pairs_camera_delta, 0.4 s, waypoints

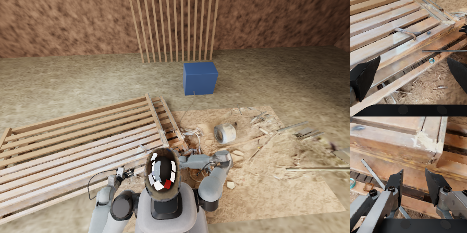R -73 369 1393, -46 -8 88, 80 -47 38, 31. L -384 423 1111, 18 -25 95, 98 16 -14, 92. Camera 1562, -1 -63 -77

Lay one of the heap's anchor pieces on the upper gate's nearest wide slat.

R: position x=+152 y=+51 z=+46 rotation rx=-1.2 ry=+7.1 rz=+7.3 grip=+1
